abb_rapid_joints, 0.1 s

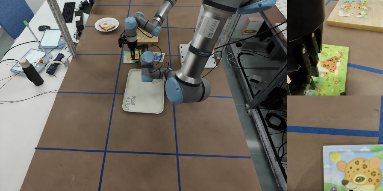R joints 29 -27 57 -79 110 65, 496 54 26, 0 0 -100, 7 -100 0, 22. L joints -27 -120 -70 -169 -106 -10, 432 75 19, 18 -68 -72, -97 -25 -1, 0. Camera 375 1115 984, 3 -59 -81, -100 -3 -1
T_ROB_R: MoveAbsJ [29.2,-26.8,56.9,-78.8,109.8,65.4], vmax, fine, tool0;
T_ROB_R: g_MoveTo 21.6;
T_ROB_L: MoveAbsJ [-27.3,-119.8,-70.1,-169.1,-106.0,-10.2], vmax, fine, tool0;
T_ROB_L: g_MoveTo 0.0;

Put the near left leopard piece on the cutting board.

T_ROB_R: MoveAbsJ [29.0,-26.3,54.8,-77.2,109.7,65.5], vmax, fine, tool0;
T_ROB_R: g_MoveTo 22.4;
T_ROB_L: MoveAbsJ [-27.3,-119.6,-70.2,-168.8,-106.0,-10.2], vmax, fine, tool0;
